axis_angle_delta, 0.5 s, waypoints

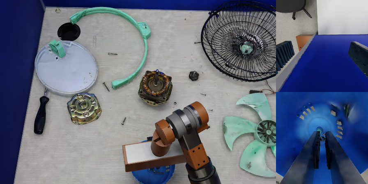R 275 -17 64, 3 3 -100, 19 -98 -2, 8. L 260 461 443, 0 1 -100, 100 -2 0, 88. Camera 62 20 955, 43 1 -90, 3 -100 0

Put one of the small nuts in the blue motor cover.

right position: -1.7 0.0 -3.0; rotation: -0.73 0.68 -0.01 2.5; gripper: 0.0
